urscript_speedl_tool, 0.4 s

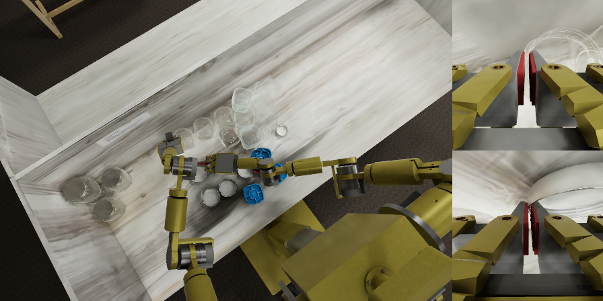R -129 1233 204, -84 53 7, -9 -1 -100, 2. L -236 1132 305, -13 86 49, 96 0 27, 4. Camera 1257, 0 98 22, 100 0 0

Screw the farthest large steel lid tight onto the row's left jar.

speedl(in_tool([-0.045, -0.002, -0.046, -0.02, -0.01, 0.07]), a=5) # right
rq_move(255) # right
speedl(in_tool([0.000, 0.000, 0.000, 0.00, 0.00, 0.00]), a=5) # left
rq_move(255) # left
